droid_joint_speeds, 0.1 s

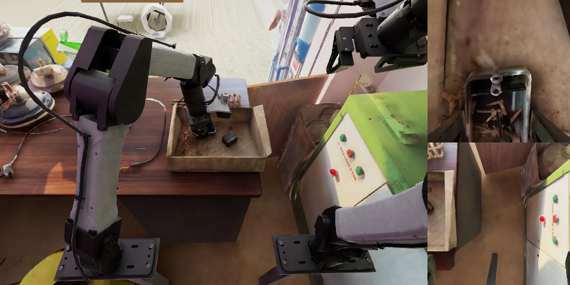R joints -12 78 99 -85 -7 -12, 274 -279 317, 45 2 -89, 3 -100 -1, 98. L joints -26 126 92 -52 6 53, 381 35 22, 3 -14 -99, -98 -19 0, 51. Camera -96 12 550, 62 -2 -78, -2 -100 1

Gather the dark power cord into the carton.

[0.00, 0.00, 0.00, 0.00, 0.00, 0.00, 0.00, 0.00, -0.06, 0.08, -0.12, 0.00, 0.00, 0.41]
